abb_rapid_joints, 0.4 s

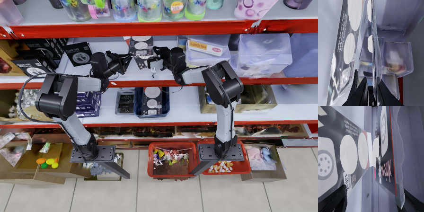R joints 30 116 67 41 -10 -87, 489 0 377, 76 63 -14, 16 2 99, 60. L joints -12 100 47 44 28 -94, 454 134 392, 76 -64 -12, 17 2 98, 13. Camera -199 -26 1024, 49 1 -87, -1 -100 -2
T_ROB_R: MoveAbsJ [29.7,115.9,66.8,40.6,-9.9,-86.6], vmax, fine, tool0;
T_ROB_R: g_MoveTo 59.7;
T_ROB_L: MoveAbsJ [-11.9,99.6,47.2,44.5,28.5,-93.7], vmax, fine, tool0;
T_ROB_L: g_MoveTo 12.7;

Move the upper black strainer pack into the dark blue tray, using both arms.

T_ROB_R: MoveAbsJ [29.5,114.9,68.0,40.9,-9.0,-86.8], vmax, fine, tool0;
T_ROB_R: g_MoveTo 59.8;
T_ROB_L: MoveAbsJ [-11.9,99.1,47.3,43.4,27.7,-92.1], vmax, fine, tool0;
T_ROB_L: g_MoveTo 0.0;
